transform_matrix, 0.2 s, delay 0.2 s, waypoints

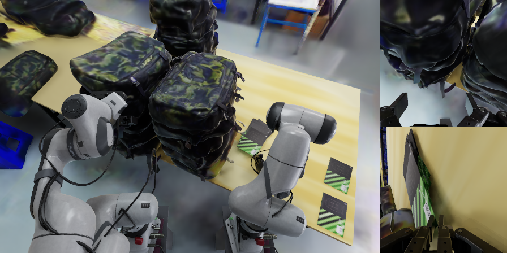R 400 -398 34, 81 11 -57, -57 -7 -82, 10. L 345 298 520, 44 -3 -90, 0 -100 3, 88. Camera -126 1 1250, 53 1 -85, 1 -100 -1
right matrix: 0.136 -0.570 0.810 0.400 -0.991 -0.074 0.113 -0.398 -0.004 -0.818 -0.575 0.034; gripper: 0.010
left matrix: 0.900 0.003 0.437 0.345 0.018 -0.999 -0.030 0.298 0.437 0.035 -0.899 0.520; gripper: 0.088

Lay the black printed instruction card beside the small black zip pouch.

right matrix: 0.298 -0.548 0.782 0.403 -0.954 -0.168 0.247 -0.440 -0.004 -0.820 -0.573 0.081; gripper: 0.000
